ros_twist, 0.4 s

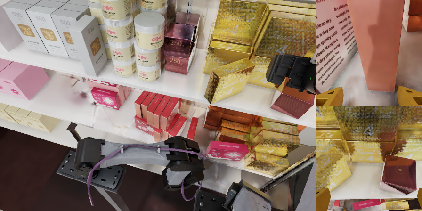R 275 -269 204, 85 -2 -53, -2 -100 1, 93. L 289 -58 -378, 97 12 -20, 10 -99 -11, 54. Camera -140 -46 498, 59 18 -78, 29 -96 0

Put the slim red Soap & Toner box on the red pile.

right_twist: {linear: {x: 0.000, y: 0.000, z: 0.000}, angular: {x: 0.00, y: 0.00, z: 0.00}}
right_gripper: {position: 0.093}
left_twist: {linear: {x: -0.030, y: 0.009, z: 0.087}, angular: {x: 0.04, y: 0.28, z: -0.18}}
left_gripper: {position: 0.055}
